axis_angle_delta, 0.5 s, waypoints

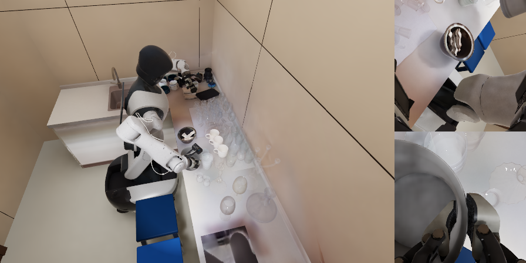R 264 -450 220, 63 36 -69, 49 -87 -1, 10. L 356 210 316, 13 -86 -50, -51 -49 71, 120. Camera 95 -1186 1348, 15 66 -74, 98 -22 0

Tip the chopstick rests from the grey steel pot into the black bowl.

right position: -0.9 -4.1 0.1; rotation: -0.12 0.04 -0.99 8.5; gripper: 0.0
left position: 0.0 0.0 0.0; gripper: 12.0
